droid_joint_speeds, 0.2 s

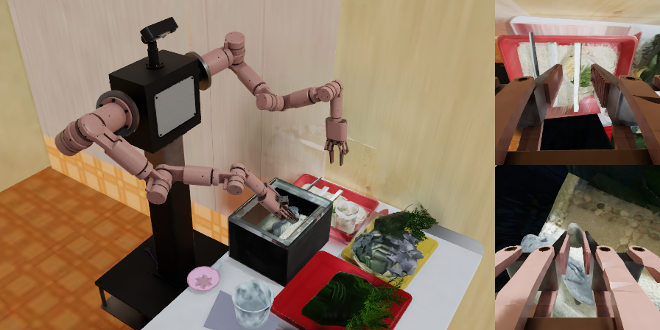R joints -50 113 90 -50 4 51 -2, 532 62 123, 45 45 -77, 47 -85 -22, 15. L joints 11 101 -119 -48 26 113 -92, 551 393 211, 12 -1 -99, 99 -2 12, 34. Camera 1201 -1240 1365, -46 69 -56, 83 56 0

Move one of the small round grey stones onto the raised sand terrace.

[0.20, -0.02, -0.09, 0.83, 0.09, -0.93, -0.43, 1.00, 0.00, 0.00, 0.00, 0.00, 0.00, 0.00, 0.00, 0.58]
